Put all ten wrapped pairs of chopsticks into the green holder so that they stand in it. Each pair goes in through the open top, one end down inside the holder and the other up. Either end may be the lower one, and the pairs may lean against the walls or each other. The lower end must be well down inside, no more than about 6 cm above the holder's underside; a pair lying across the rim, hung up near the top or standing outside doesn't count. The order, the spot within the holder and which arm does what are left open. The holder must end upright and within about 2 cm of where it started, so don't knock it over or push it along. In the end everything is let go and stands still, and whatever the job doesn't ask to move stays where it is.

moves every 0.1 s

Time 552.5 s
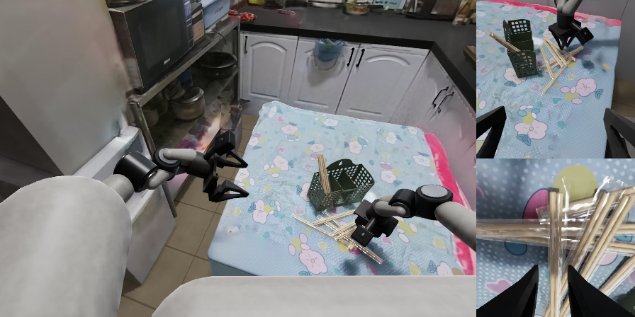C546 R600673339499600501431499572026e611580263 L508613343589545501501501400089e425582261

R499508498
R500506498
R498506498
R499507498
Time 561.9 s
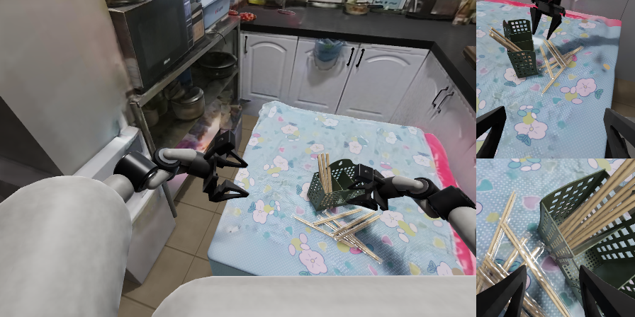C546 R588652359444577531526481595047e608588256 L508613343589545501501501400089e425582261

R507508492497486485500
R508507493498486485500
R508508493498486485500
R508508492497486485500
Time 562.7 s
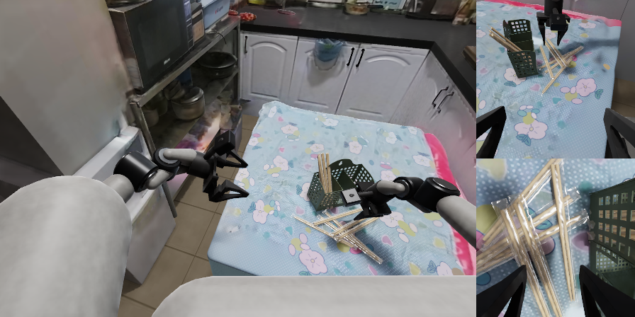C546 R592663350474596507480487597047e611582262 L508613343589545501501501400089e425582261

R507509495497486485500
R507508497498486486500
R506508498498487487500
R501504500499492492500
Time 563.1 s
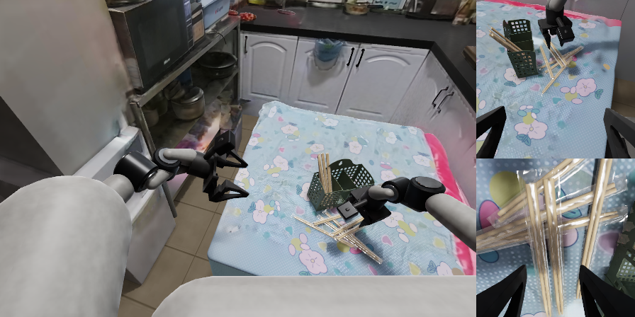C546 R596668348492600501462496592047e610580265 L508613343589545501501501400089e425582261

R500502501500496496500
R502503501500497497500
R501504501500497497500
R500504500
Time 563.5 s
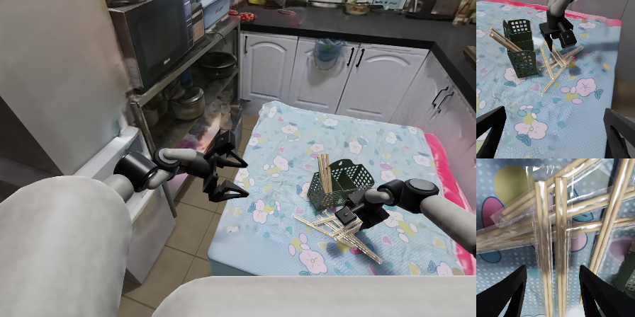C546 R596671346497600499457500590047e609581266 L508613343589545501501501400089e425582261

R501503501500498498500
R502503501500498498500
R500502502501498498500
R499499503
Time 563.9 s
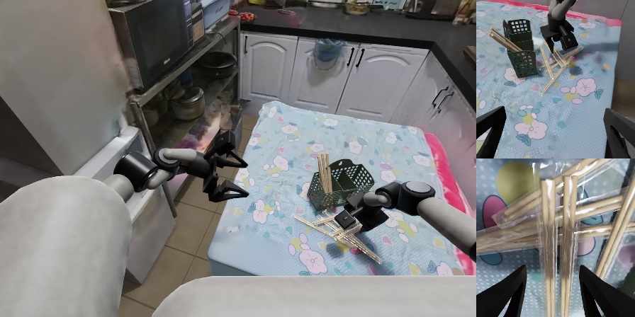C546 R597673345500600498455502589047e608582266 L508613343589545501501501400089e425582261

R499497504
R499497503
R498497503
R498497503
R498497503
R500497503
R500497503
R500498502
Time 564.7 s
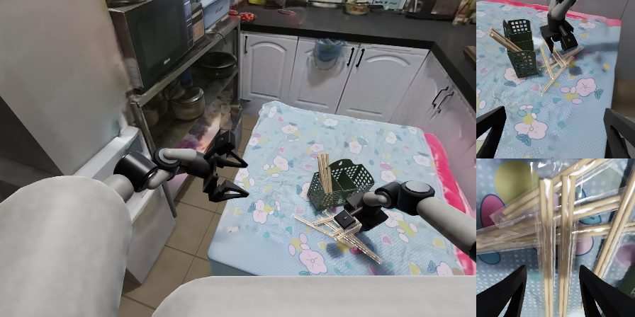C546 R597673346500600499454501589047e608582267 L508613343589545501501501400089e425582261

hold
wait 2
R500505501
R500509501500499501500
R499511500
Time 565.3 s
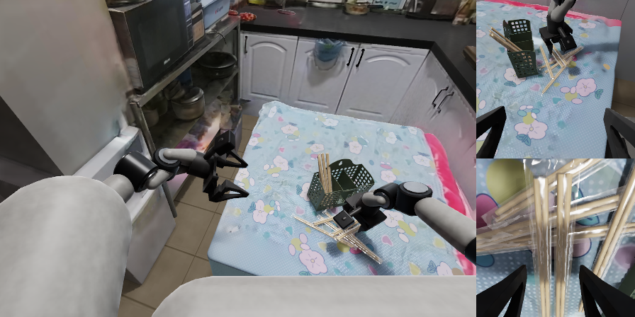C546 R597675347500600500454500589047e607583268 L508613343589545501501501400089e425582261

R500506500
R499504501
R500505501
R500508499
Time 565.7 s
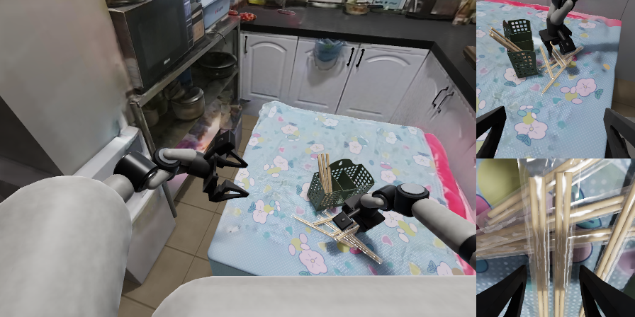C546 R597677347500600500454500589047e606584269 L508613343589545501501501400089e425582261

R499508498
R499505499
R500503499
R501501500499500500495
